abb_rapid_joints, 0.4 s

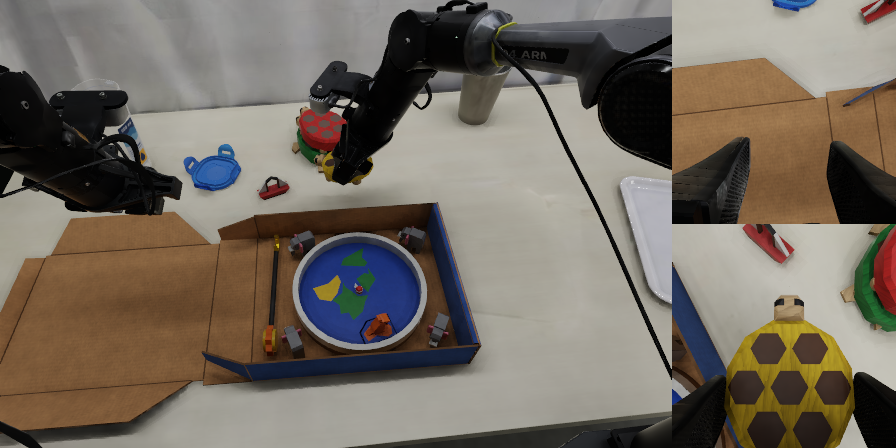R joints 27 124 -98 15 50 -42, 425 -18 113, 18 34 -92, 89 -46 0, 70. L joints -4 82 -47 -6 35 8, 317 259 164, 40 -6 -92, -17 -99 -1, 44. Camera -49 37 548, 63 -4 -78, -9 -100 -2
T_ROB_R: MoveAbsJ [27.0,124.5,-98.4,14.7,50.1,-42.4], vmax, fine, tool0;
T_ROB_R: g_MoveTo 69.6;
T_ROB_L: MoveAbsJ [-4.3,82.1,-47.3,-5.6,35.5,8.3], vmax, fine, tool0;
T_ROB_L: g_MoveTo 44.4;

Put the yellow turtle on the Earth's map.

T_ROB_R: MoveAbsJ [25.7,116.0,-82.9,27.8,48.0,-70.4], vmax, fine, tool0;
T_ROB_R: g_MoveTo 63.4;
